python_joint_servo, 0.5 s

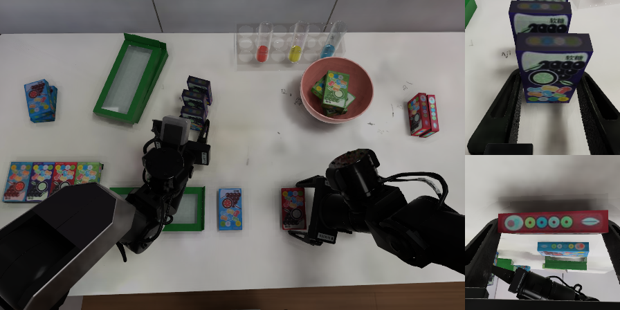R joints 31 106 -44 1 18 136, 262 -117 24, 18 47 -86, -97 23 -7, 87. L joints -35 131 -42 -74 21 -5, 441 89 42, 92 -24 -30, -25 -97 0, 48. Camera 183 14 622, 30 -1 -95, -2 -100 0
right.servo_j([0.536, 1.848, -0.760, 0.023, 0.312, 2.374])
right.gripper.move(0.087)
left.servo_j([-0.617, 2.286, -0.725, -1.289, 0.366, -0.080])
left.gripper.move(0.048)

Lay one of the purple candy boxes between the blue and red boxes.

right.servo_j([0.530, 1.855, -0.759, 0.020, 0.315, 2.361])
right.gripper.move(0.085)
left.servo_j([-0.616, 2.290, -0.725, -1.300, 0.365, -0.079])
left.gripper.move(0.041)
